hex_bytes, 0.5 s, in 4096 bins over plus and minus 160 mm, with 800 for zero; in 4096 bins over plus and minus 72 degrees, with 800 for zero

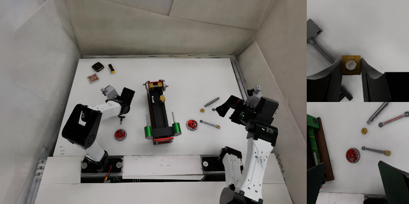R 338 727 377, -19 58 79, 89 44 -12, 95. L -228 909 510, -52 63 58, 72 -5 69, 30. Camera 953, 0 86 51, 100 0 0

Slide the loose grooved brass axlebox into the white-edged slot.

80080080080080080001687C80E7B282873778AD3D
